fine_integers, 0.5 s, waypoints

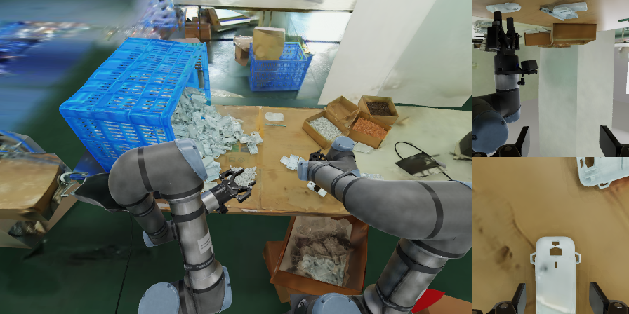R 549 -356 30, 0 0 -100, 80 -60 0, 64. L 451 4 224, 64 -77 0, 77 64 0, 71. Camera -61 47 982, 63 1 -78, 5 -100 2
54891,-35600,2964,28032,14092,6,6423,45119,408,22403,6824,14563,-6807,7052

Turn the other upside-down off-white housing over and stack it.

54774,-35532,1452,28096,14118,-6,2406,45108,400,22414,6832,14554,-6804,7022
